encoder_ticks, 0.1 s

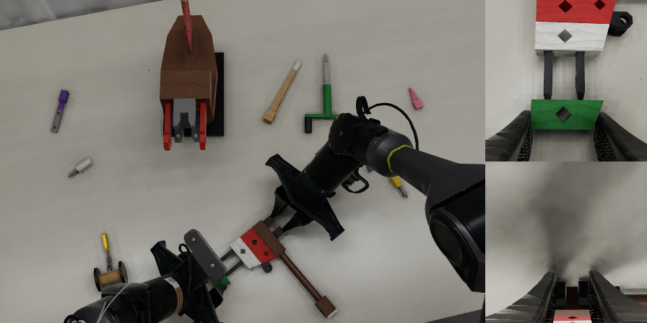R joints 20 121 -66 40 55 51, 275 -80 17, -27 45 -85, -86 -51 0, 23. L joints -45 100 -27 53 -11 -40, 193 56 17, 24 -45 -86, -87 -50 2, 46. Camera 76 18 904, 33 -4 -94, -13 -99 0
2277,3424,1302,2503,2669,2627,23,1533,3182,1740,2646,1919,1595,46

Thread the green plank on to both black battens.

2277,3424,1302,2503,2669,2627,22,1526,3191,1722,2677,1931,1560,35
